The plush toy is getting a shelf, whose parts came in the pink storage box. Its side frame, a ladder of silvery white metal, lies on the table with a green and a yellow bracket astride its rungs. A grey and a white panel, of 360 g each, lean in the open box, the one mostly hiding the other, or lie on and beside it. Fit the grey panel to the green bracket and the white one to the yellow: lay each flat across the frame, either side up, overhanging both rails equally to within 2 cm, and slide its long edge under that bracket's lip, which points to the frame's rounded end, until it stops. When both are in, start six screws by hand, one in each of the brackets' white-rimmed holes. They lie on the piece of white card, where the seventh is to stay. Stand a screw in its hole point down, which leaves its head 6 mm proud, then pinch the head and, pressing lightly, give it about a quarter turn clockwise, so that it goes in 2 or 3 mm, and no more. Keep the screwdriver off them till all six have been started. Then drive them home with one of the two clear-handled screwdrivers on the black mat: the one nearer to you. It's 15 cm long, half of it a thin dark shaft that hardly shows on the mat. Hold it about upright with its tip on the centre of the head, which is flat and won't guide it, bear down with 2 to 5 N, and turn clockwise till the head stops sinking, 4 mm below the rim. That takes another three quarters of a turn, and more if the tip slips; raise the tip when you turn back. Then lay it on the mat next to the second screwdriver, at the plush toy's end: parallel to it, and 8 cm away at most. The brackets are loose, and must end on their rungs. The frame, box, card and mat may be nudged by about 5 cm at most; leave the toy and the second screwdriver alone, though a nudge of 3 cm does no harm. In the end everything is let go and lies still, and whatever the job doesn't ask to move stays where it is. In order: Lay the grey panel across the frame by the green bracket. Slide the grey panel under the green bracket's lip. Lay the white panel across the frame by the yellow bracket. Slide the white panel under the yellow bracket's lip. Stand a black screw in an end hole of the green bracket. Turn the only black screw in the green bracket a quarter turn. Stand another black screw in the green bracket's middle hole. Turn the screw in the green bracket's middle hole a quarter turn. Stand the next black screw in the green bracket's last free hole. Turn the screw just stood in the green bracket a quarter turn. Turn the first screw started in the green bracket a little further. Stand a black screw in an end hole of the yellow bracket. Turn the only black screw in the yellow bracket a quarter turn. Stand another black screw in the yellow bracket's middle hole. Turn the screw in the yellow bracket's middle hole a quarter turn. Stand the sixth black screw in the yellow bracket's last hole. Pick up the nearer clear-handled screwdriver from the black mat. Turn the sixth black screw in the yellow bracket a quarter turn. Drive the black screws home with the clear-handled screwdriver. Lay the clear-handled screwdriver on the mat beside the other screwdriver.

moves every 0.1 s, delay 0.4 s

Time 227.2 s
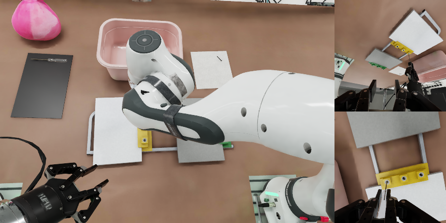C568 R498687326499600502483501402010e580563258 L476639262556567548435500576038e331557223

R499505498
R499505498
R499496498
R500487499499500500490
R500482499
R500478500
R499477500
R498477500
R496478499499485501490
R496480497499470501490
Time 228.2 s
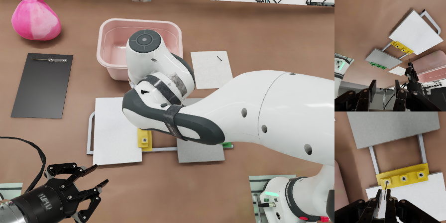C568 R499687326500600502482502402010e580563258 L476639262556567548435500576038e331557223

R495481496498450501490
R495482495497438501490
R495481496497431502490
R496480498497428502490
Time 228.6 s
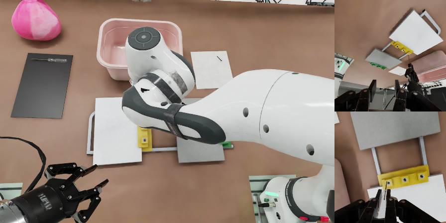C568 R500685327501600502492503400010e580563258 L476639262556567548435500576038e331557223

R496479498497427502490
R496480498498426502490
R495480498498426502490
R495480498498425503490
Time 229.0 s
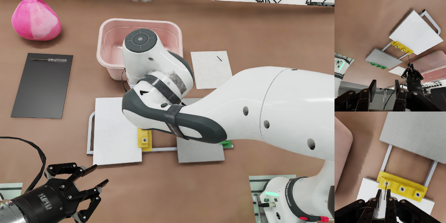C568 R500686326502600502547501412010e581562260 L476639262556567548435500576038e331557223

R495481499498425503490
R495481500498426503490
R495481501499426503490
R495481501499426504490
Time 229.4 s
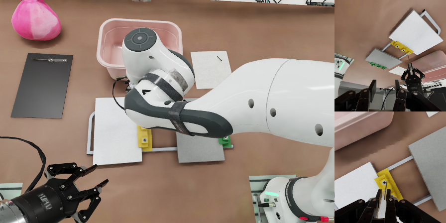C568 R500686326503600500595497468010e583562263 L476639262556567548435500576038e331557223

R495481501499428504490
R496481501499431504490
R496481501499438504490
R496481501499443504490e517491510
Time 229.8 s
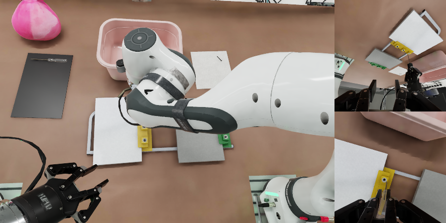C568 R501686326503600499590497543010e584561266 L476639262556567548435500576038e331557223

R497481501499451503490e516492508
R497481502500457504490
R497481502500468504490
R496481502501477503490
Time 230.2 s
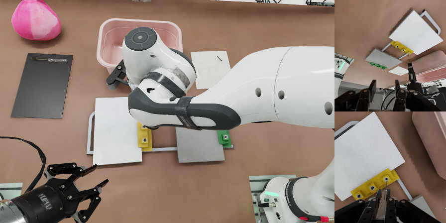C568 R500686326503600499543500590010e585561268 L476639262556567548435500576038e331557223

R496484501501486503490
R496487500501491503490
R496489501500494503490
R497492502501495503490
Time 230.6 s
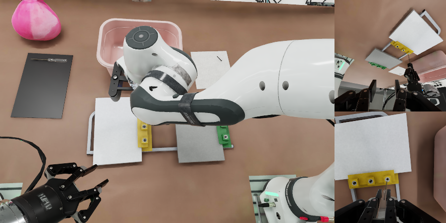C568 R500686327503600498504502600010e587561271 L476639262556567548435500576038e331557223

R497493502501496503490
R497494502501496503490
R497493502500496503490
R497493502500496503490
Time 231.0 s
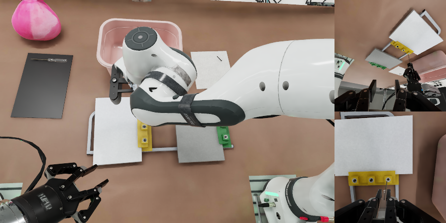C568 R500686326503600499498502600010e587561271 L476639262556567548435500576038e331557223

R497492501500496503490
R497492501500497502490
R497492501500497502490
R497492501500497502490
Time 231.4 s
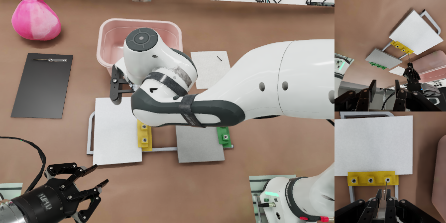C568 R500687327503600499497501600010e587561271 L476639262556567548435500576038e331557223

R497492501500497502490
R498492501
R498492500
R499493499
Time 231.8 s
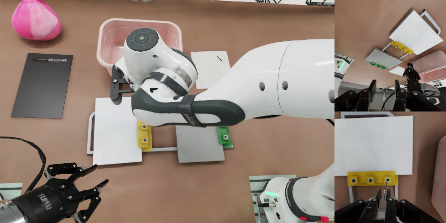C568 R500687327502600499496501600010e587561271 L476639262556567548435500576038e331557223

R499494499
R500497498
R501499498
R502501498
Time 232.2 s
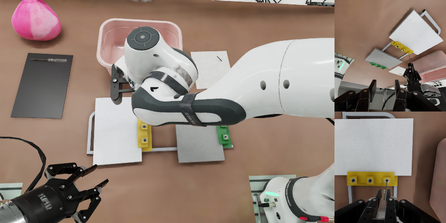C568 R499686327501600499494501600010e587560271 L476639262556567548435500576038e331557223

R503502498
R503502498
R502501499
hold
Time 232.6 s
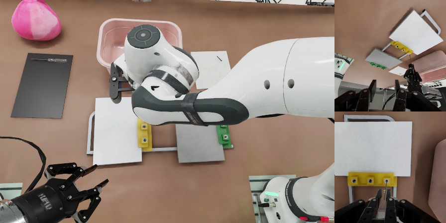C568 R499684327500600500494500600010e588560271 L476639262556567548435500576038e331557223

hold
hold
hold
R499501500
R499504500
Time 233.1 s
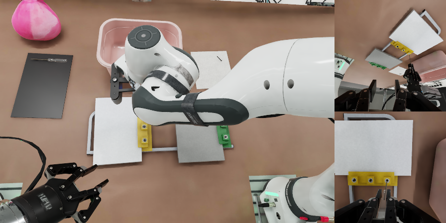C568 R500685327501600499494501600010e588560271 L476639262556567548435500576038e331557223

R499505500
R499506500
R498506500
R498505500
R497505500
R497505501
R497505501
R497504501
R496504501
R496504501
R497503501
R497502501
R498501501
R498500501
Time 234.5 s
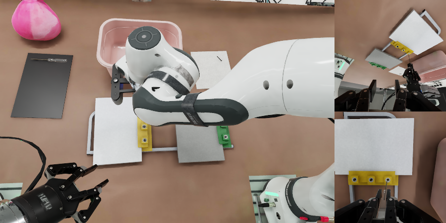C568 R500686327501600499494501600010e588560271 L476639262556567548435500576038e331557223

R499499501
R499499501
hold
hold
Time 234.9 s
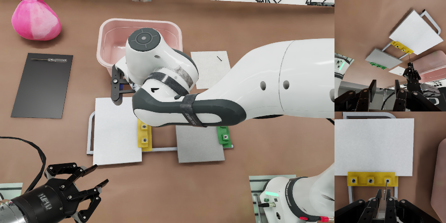C568 R500687327501600499494501600010e587560271 L476639262556567548435500576038e331557223

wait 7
R501501500
R501503500
R502504500
R502504500
R502504500
R502503500
R502504500
R502504500
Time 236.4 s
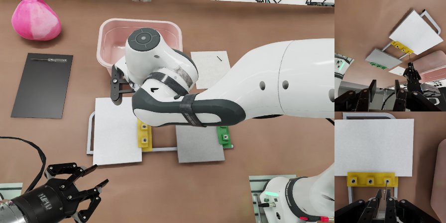C568 R499687327501600499494501600010e587561271 L476639262556567548435500576038e331557223

R502504500
R502504500
R502504500
R502504500
R502504500
R502504500
R502504500
R502504500
R502503500
R502503500
R502503500
R502503500
R502503500
R502503500
R502504499500508500490
R502505499500516499490
R501505498500534499490
R501505496500548499490
R501505496500555499490
R500505495500556498490
R501505495500556498490
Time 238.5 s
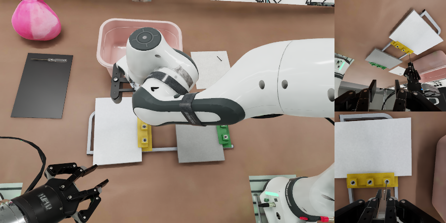C568 R499687327500600498507502600010e587561271 L476639262556567548435500576038e331557223

R500505495500556498490
R501505495500552498490
R501505496500547498490
R501505496500532498490
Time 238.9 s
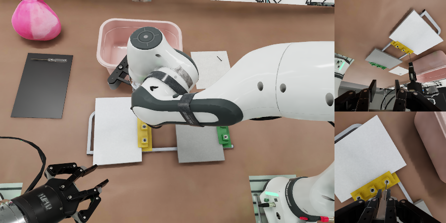C568 R499687327499600498553502585010e586561270 L476639262556567548435500576038e331557223

R501505496500519498490
R502505497500510498490
R502505497500506498490
R502505497500504498490
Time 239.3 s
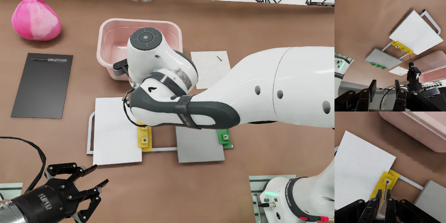C568 R499687327498600498587502549010e585561268 L476639262556567548435500576038e331557223

R502505497500504498490
R502505496500503498490
R502505496500503498490
R502505496500503498490
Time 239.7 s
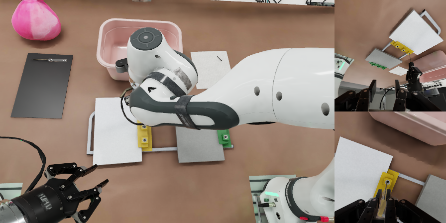C568 R499687327498600498591503541010e585561268 L476639262556567548435500576038e331557223

R502505496500503498490
R502505496500503498490
R502505496500503498490
R502505496500503498490
R501496497500503498490
R500487497501503498490
R500482498501503498490
R499478498501503498490
R499476498501502498490
R499475498
R501476494501486498490
R502477491501469499490
R504478488502448499490
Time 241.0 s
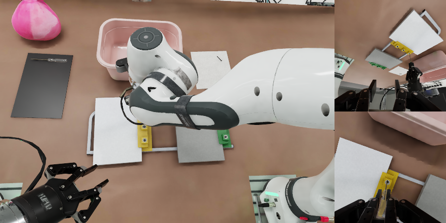C568 R499687327498600498592503540010e585561268 L476639262556567548435500576038e331557223

R506479486502434499490
R508480486502427499490
R510481487502423499490
R510481489503422499490
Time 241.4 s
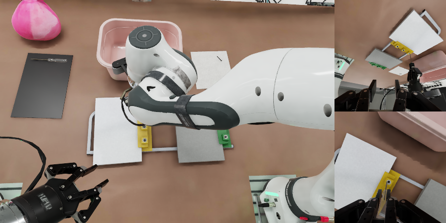C568 R498686326498600498583503556010e585561268 L476639262556567548435500576038e331557223

R509481490503422500490
R508481490503421500490
R507482491504421500490
R507482491504421500490
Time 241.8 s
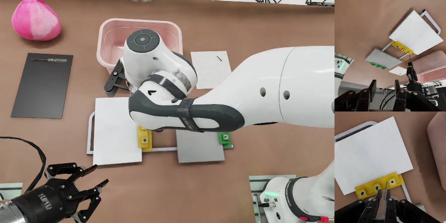C568 R498685323499600497512503599010e587560269 L476639262556567548435500576038e331557223

R507482490504421500490
R506482490504423500490
R506482491504424500490e520489502
R506482491504431500490e520490502
